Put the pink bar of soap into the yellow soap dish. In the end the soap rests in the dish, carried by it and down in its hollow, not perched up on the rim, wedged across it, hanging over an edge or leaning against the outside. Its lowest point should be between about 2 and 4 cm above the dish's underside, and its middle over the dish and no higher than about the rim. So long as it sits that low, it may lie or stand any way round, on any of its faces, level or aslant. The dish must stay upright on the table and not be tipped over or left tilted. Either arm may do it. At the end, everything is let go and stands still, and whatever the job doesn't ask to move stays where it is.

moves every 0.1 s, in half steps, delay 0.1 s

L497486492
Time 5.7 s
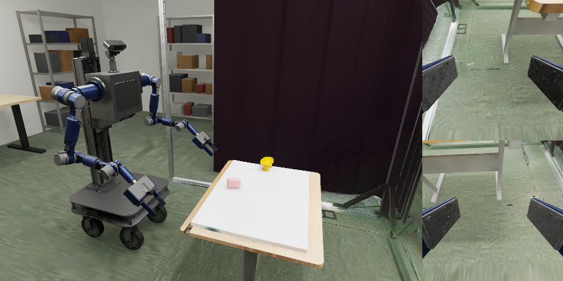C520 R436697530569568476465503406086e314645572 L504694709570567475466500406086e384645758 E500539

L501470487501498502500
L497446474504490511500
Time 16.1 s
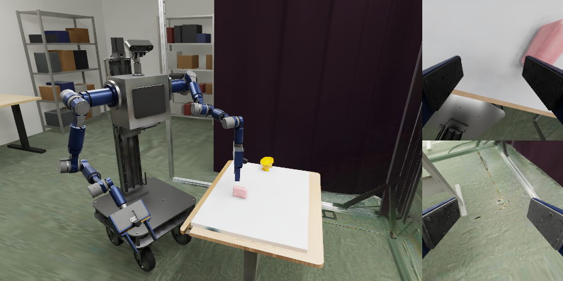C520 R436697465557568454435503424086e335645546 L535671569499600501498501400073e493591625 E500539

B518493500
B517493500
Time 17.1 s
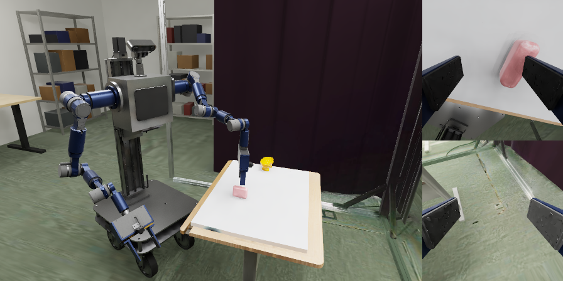C520 R441697455557568454435503424086e340645535 L541671558499600501498501400073e499591614 E500539

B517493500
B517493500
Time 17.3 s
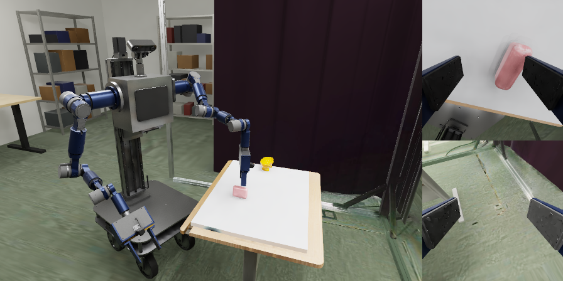C520 R442697452557568454435503424086e341645533 L542671556499600501498501400073e500591612 E500539

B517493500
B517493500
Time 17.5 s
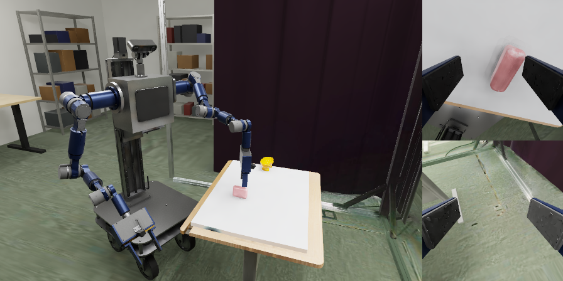C520 R444697450557568454435503424086e343645531 L544671554499600501498501400073e501591610 E500539

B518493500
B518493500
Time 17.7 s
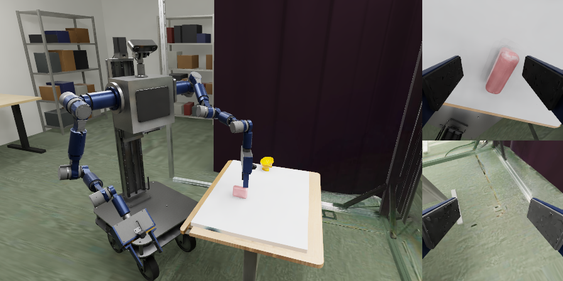C520 R445697448557568454435503424086e344645529 L545671552499600501498501400073e502591608 E500539

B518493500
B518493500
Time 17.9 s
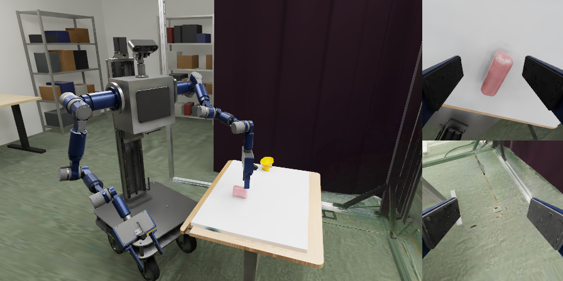C520 R446697446557568454435503424086e345645527 L546671550499600501498501400073e503591606 E500539

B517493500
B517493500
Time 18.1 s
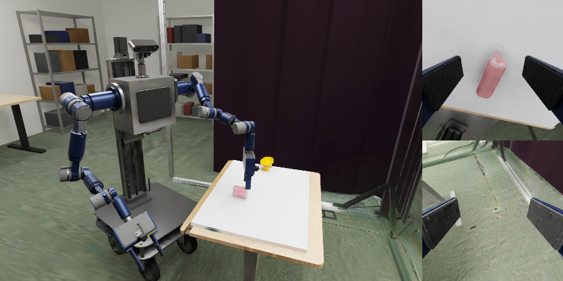C520 R447697444557568454435503424086e346645525 L547671547499600501498501400073e504591604 E500539

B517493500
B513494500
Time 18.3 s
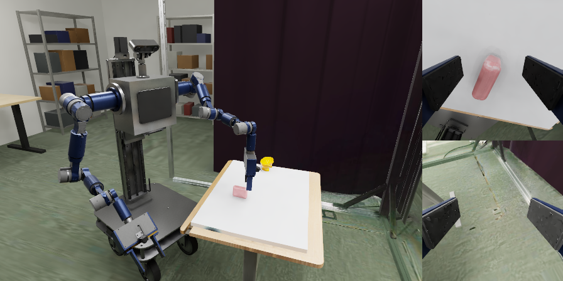C520 R448697442557568454435503424086e347645523 L548671545499600501498501400073e505591602 E500539

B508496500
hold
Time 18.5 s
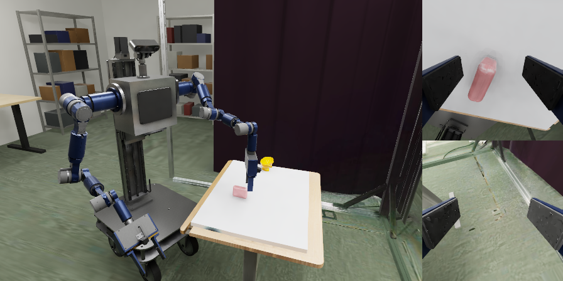C520 R449697440557568454435503424086e348645521 L549671544499600501498501400073e506591600 E500539

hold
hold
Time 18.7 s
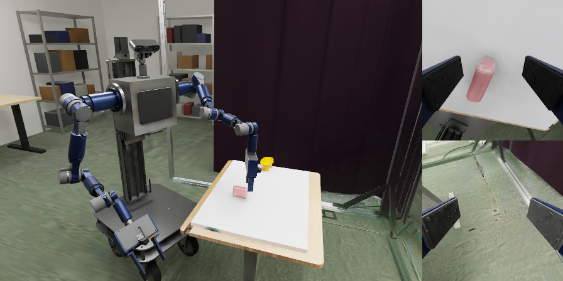C520 R449697440557568454435503424086e348645520 L549671543499600501498501400073e506592599 E500539

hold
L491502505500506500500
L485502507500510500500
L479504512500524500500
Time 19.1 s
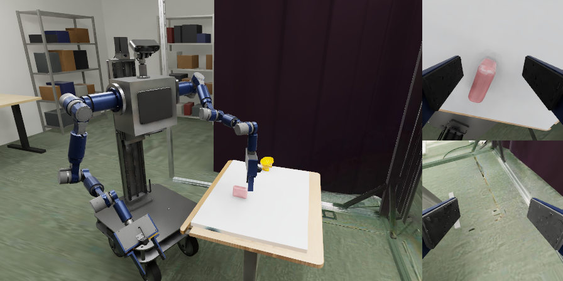C520 R449697440557568454435503424086e348645520 L549671544500600500496500400073e505594600 E500539

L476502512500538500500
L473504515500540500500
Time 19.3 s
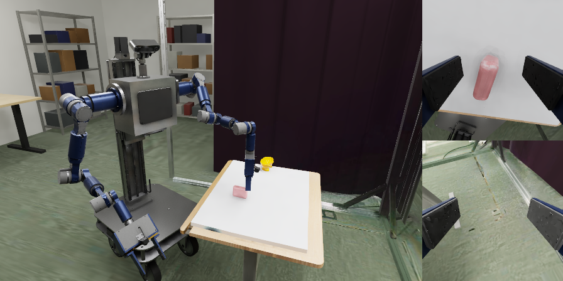C520 R449697440557568454435503424086e348645520 L547671545500600500484500401073e503598600 E500539

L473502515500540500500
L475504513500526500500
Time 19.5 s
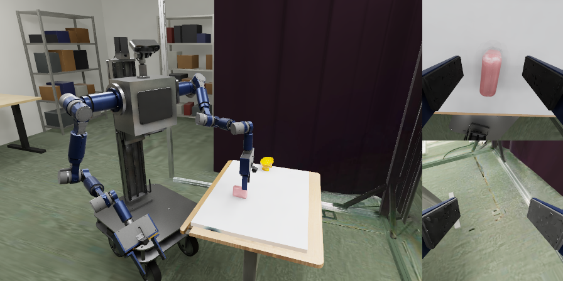C520 R449697440557568454435503424086e348645520 L544671546500600500469500405072e500602601 E500539

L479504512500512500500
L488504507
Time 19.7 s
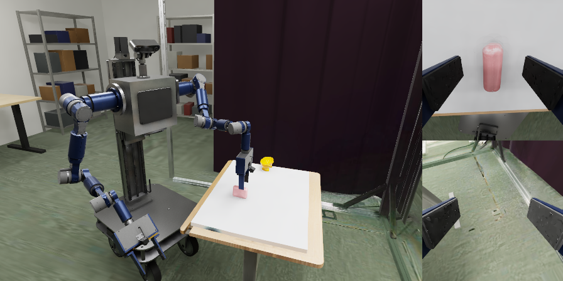C520 R449697440557568454435503424086e348645520 L542671548500600500462500408072e498605602 E500539

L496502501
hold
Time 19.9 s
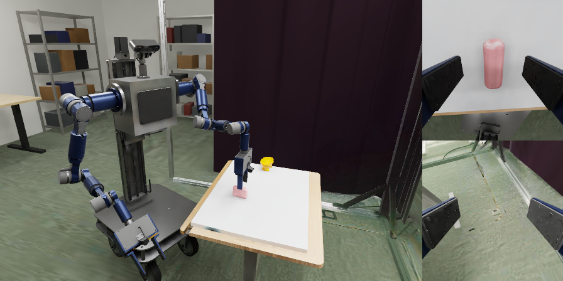C520 R449697440557568454435503424086e348645520 L541671549500600500460500408072e497606603 E500539

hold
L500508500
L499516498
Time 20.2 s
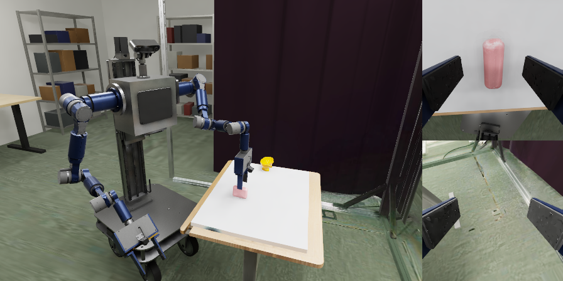C520 R449697440557568454435503424086e348645520 L541672548500600500460500408072e497606603 E500539

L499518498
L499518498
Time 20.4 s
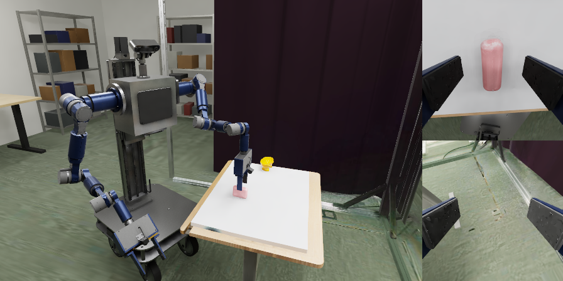C520 R449697440557568454435503424086e348645520 L540673548500600500460500408072e496607603 E500539

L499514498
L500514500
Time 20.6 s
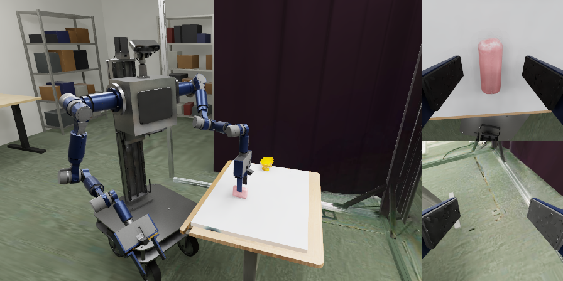C520 R449697440557568454435503424086e348645520 L540675548500600500460500408072e496607603 E500539

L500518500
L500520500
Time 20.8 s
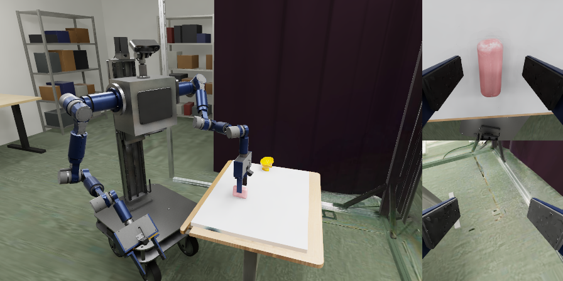C520 R449697440557568454435503424086e348645520 L540677548500600500460500408072e496607603 E500539

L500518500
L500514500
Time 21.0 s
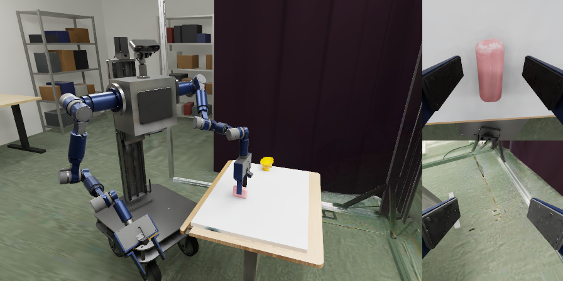C520 R449697440557568454435503424086e348645520 L540679548500600500460500408072e497608604 E500539

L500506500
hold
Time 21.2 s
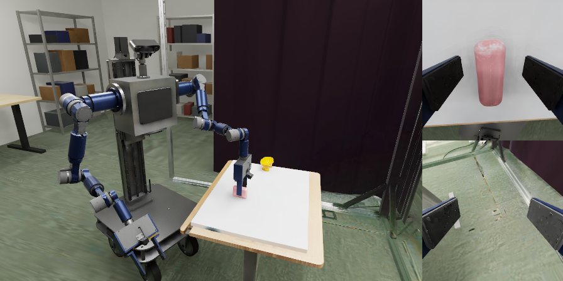C520 R449697440557568454435503424086e348645520 L540680548500600500460500408072e497608604 E500539

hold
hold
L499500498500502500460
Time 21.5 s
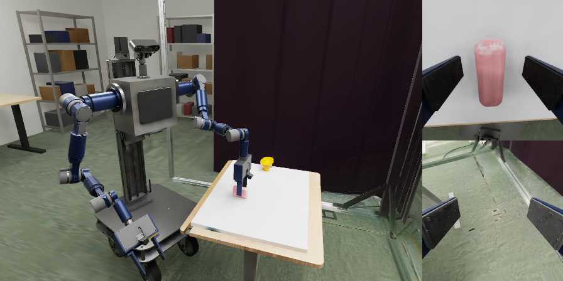C520 R449697440557568454435503424086e348645520 L540680548500600500460500408072e497608604 E500539

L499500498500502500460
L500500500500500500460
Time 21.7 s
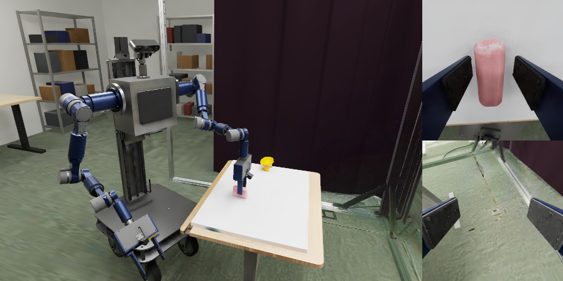C520 R449697440557568454435503424086e348645520 L540680548500600500460500409043e497608604 E500539

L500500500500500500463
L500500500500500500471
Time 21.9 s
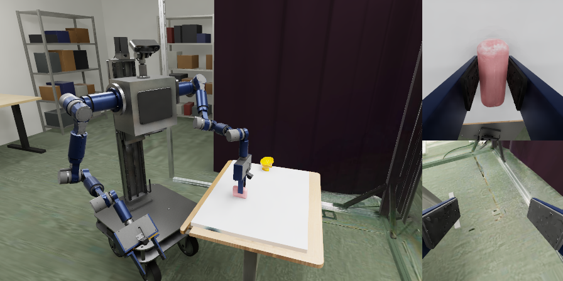C520 R449697440557568454435503424086e348645520 L540680548500600500460500409030e497608604 E500539

L500500500500500500471
L500500500500500500471
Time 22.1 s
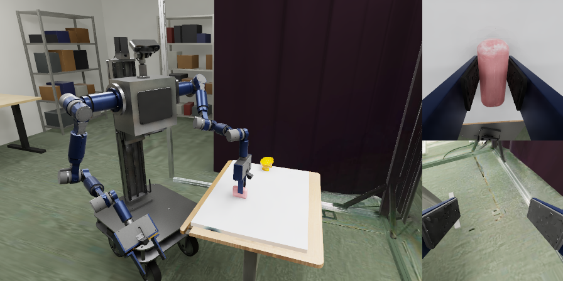C520 R449697440557568454435503424086e348645520 L540680548500600500460500409030e497608604 E500539

L500486500
L500472500
L504444505
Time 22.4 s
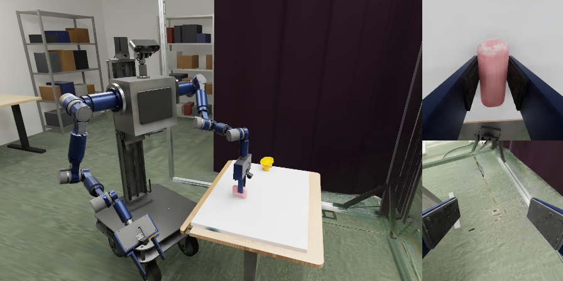C520 R449697440557568454435503424086e348645520 L540679548500600500460500408030e497608604 E500539

L506422510500496500490
L526430543500482500490
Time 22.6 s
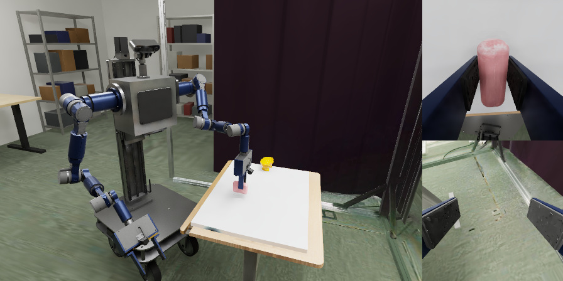C520 R449697440557568454435503424086e348645520 L541672549500600501460500408030e497607603 E500539

L542442575500474500490
L552470592500462500490
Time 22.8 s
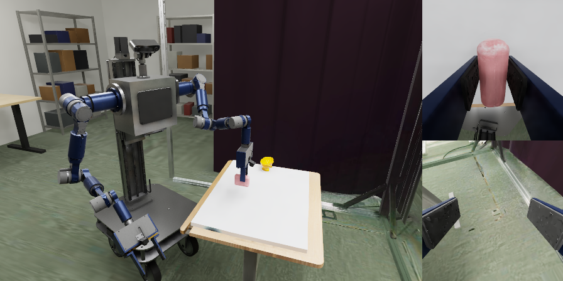C520 R449697440557568454435503424086e348645520 L544664554500600500467500406030e497607603 E500539

L555496600500452500490
L555504603503444500490
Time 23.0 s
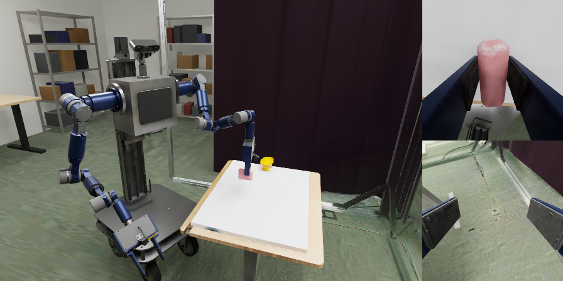C520 R449697439557568454435503424086e348645520 L550661564500600500483500402030e499610606 E500539

L554504601501438502490
L554502598500438500490
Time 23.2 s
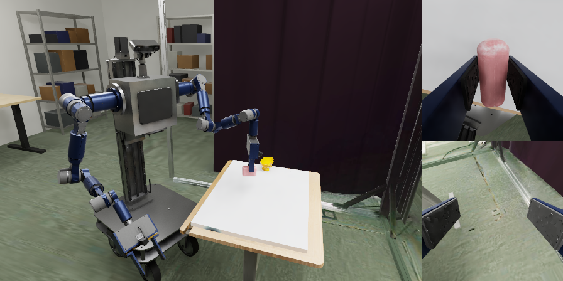C520 R449697439557568454435503424086e348645520 L556662575499600500505500400030e501612609 E500539

L554502595500438500490
L554502595500438500490
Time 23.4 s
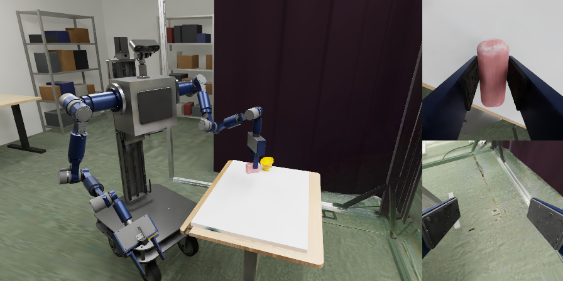C520 R449697439557568454435503424086e348645520 L561662586499600500529500404030e503614612 E500539

L554500598502436499490
L555500600500440500490
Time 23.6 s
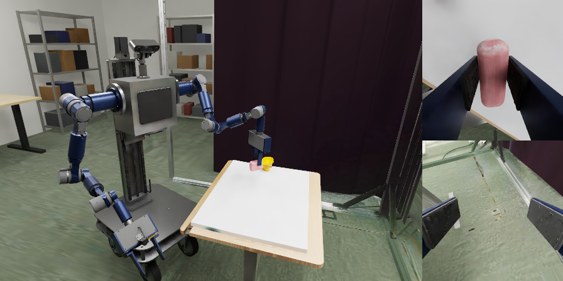C520 R449697439557568454435503424086e348645520 L567663596499600500551501414030e506614614 E500539

L557500601500446500490
L558500603500454500490
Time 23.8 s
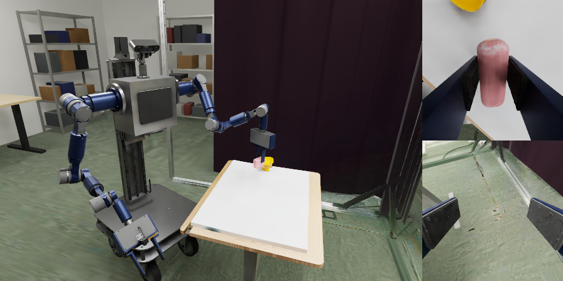C520 R449697439557568454435503424086e348645520 L573663607499600500569501428030e510614618 E500539

L558500600500460500490
L552500590500474500490
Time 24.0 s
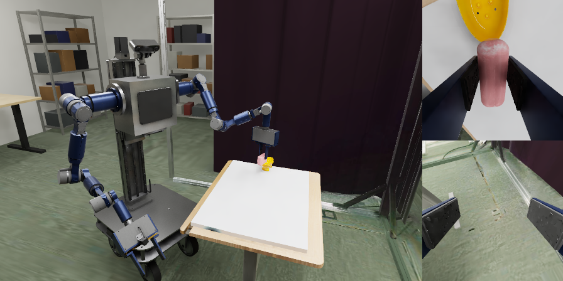C520 R449697439557568454435503424086e348645520 L579663618499600500580501440030e516613622 E500539

L545500578500486500490
L531500555502494499490
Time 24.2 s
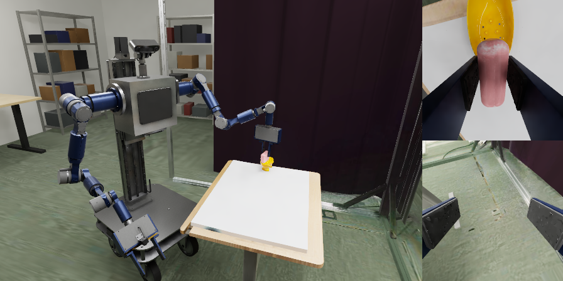C520 R449697439557568454435503424086e348645520 L585663628499600500585501448030e520613626 E500539

L520500536
L509500516
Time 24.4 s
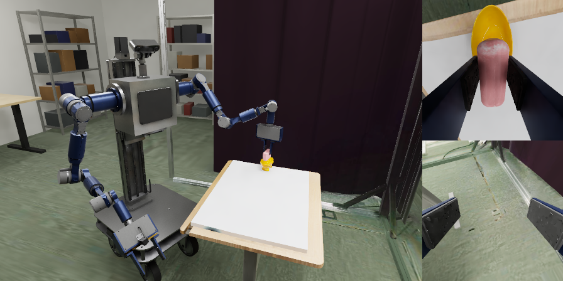C520 R449697440557568454435503424086e348645520 L588663633499600501586501449030e523612629 E500539

L502500506
hold
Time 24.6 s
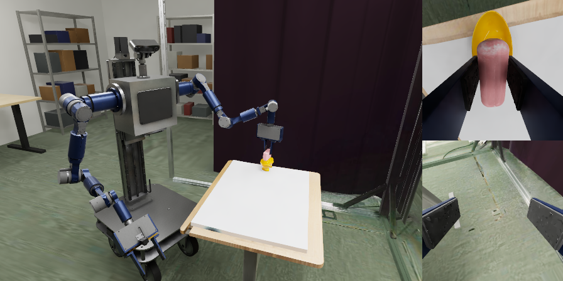C520 R449697440557568454435503424086e348645520 L588663634499600501586501449030e524612630 E500539

hold
L502510506499498498490
L507522512499496498490
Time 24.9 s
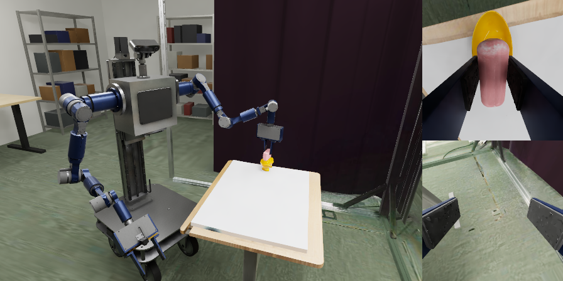C520 R449697440557568454435503424086e348645520 L588663635499600501586501449030e524613631 E500539

L506536513
L505544512500496500490
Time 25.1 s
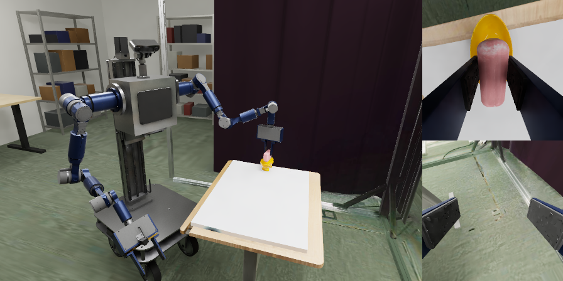C520 R449697440557568454435503424086e348645520 L589666636500600500586500450030e523614632 E500539

L501536507
L500522503
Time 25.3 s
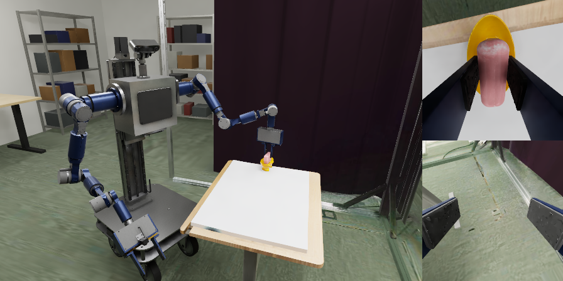C520 R449697440557568454435503424086e348645520 L590671637500600500587500451030e523615633 E500539

L500516500
L500512500
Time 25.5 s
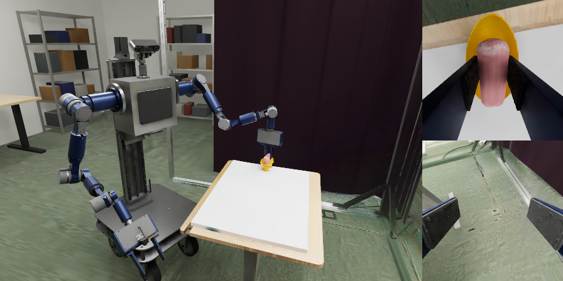C520 R449697440557568454435503424086e348645520 L590673637500600500587500451030e522616633 E500539

L498506501
hold
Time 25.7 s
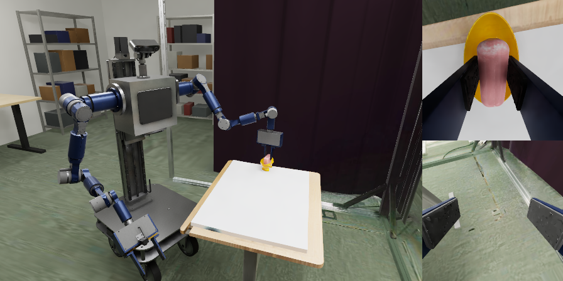C520 R449697440557568454435503424086e348645520 L590674637500600500587500451030e522616633 E500539

hold
hold
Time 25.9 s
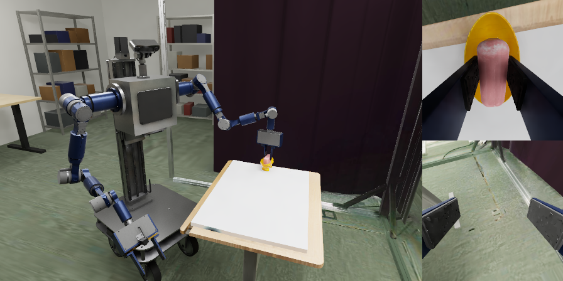C520 R449697440557568454435503424086e348645520 L590674637500600500587500451030e522616633 E500539

L500500500500500500517
L500500500498500501517
L500500500500500500509
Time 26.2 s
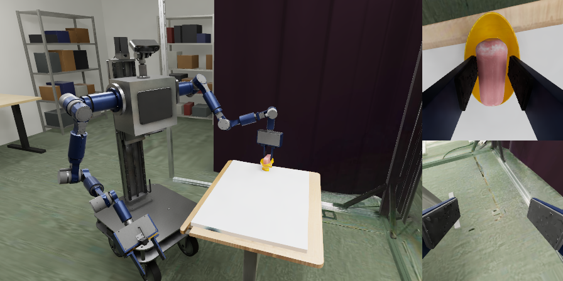C520 R449697440557568454435503424086e348645520 L590674637500600500587500451041e522616633 E500539

hold
hold
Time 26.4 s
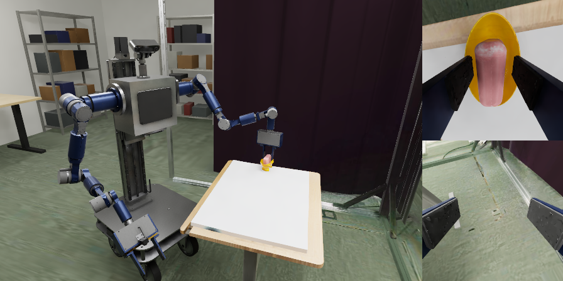C520 R449697440557568454435503424086e348645520 L590674637500600500587500451046e522616633 E500539

hold
L500488500
L500474500
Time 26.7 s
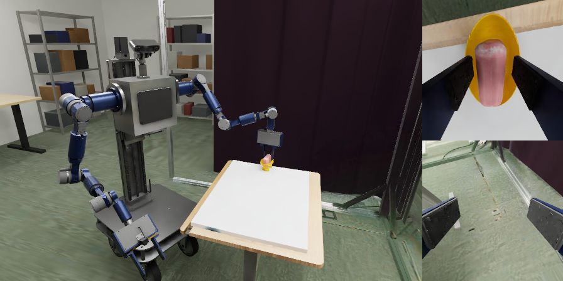C520 R449697440557568454435503424086e348645520 L590674638500600500587500451046e522616633 E500539

L500448500
L500424500
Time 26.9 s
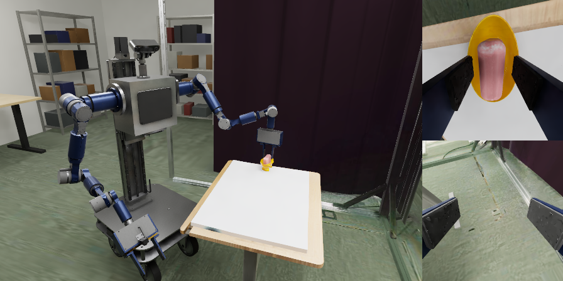C520 R449697440557568454435503424086e348645520 L589670637499600500588501452046e523615633 E500539

L492418499
L484420503
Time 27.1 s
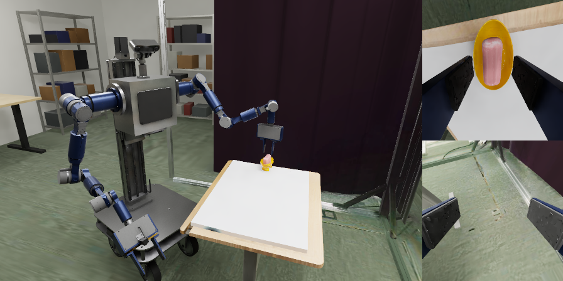C520 R449697440557568454435503424086e348645520 L589661637499600500587501452046e525612632 E500539

L484444503
L488466502
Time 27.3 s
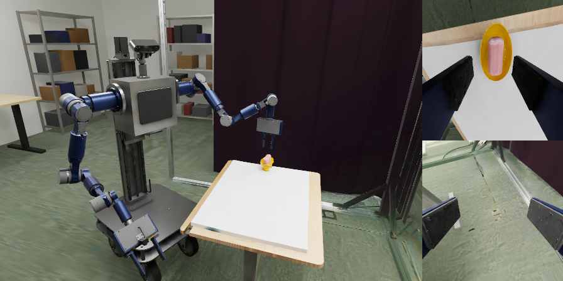C520 R449697440557568454435503424086e348645520 L587653638500600500588500452046e526610631 E500539

L493486501
hold
